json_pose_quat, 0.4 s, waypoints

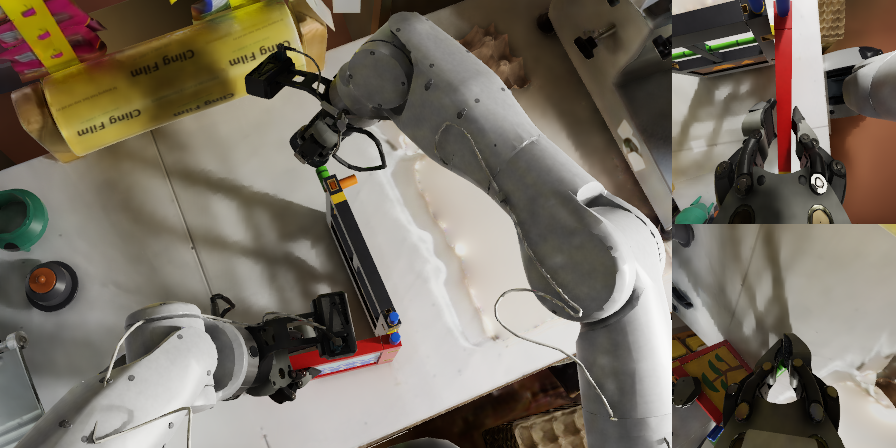R 589 -109 113, 7 50 -86, 53 -75 -39, 0. L 318 -10 151, -9 -51 -85, -98 18 -1, 19. Camera 200 2 1063, 28 -12 -95, -39 -92 0
{"right": {"position": [0.589, -0.109, 0.113], "rotation": [0.238, -0.930, -0.260, -0.107], "gripper": 0.000}, "left": {"position": [0.318, -0.010, 0.151], "rotation": [0.205, 0.616, -0.740, 0.176], "gripper": 0.019}}

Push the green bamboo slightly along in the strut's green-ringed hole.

{"right": {"position": [0.581, -0.110, 0.115], "rotation": [0.238, -0.930, -0.259, -0.108]}, "left": {"rotation": [0.201, 0.621, -0.737, 0.175], "gripper": 0.004}}
